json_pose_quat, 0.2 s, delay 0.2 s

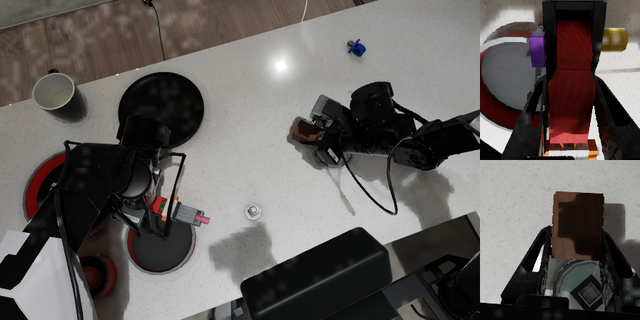R 372 -199 69, 55 39 -74, 57 -82 -2, 36. L 379 170 97, 13 16 -98, 76 -65 -1, 34. Camera 186 51 718, 29 -13 -95, -41 -91 0
{"right": {"position": [0.372, -0.199, 0.069], "rotation": [0.114, -0.892, -0.273, -0.341], "gripper": 0.036}, "left": {"position": [0.379, 0.170, 0.097], "rotation": [0.049, -0.905, -0.413, -0.092], "gripper": 0.034}}

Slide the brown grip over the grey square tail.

{"right": {"position": [0.327, -0.147, 0.075], "rotation": [0.130, -0.882, -0.301, -0.338], "gripper": 0.000}, "left": {"rotation": [0.048, -0.905, -0.413, -0.091], "gripper": 0.000}}
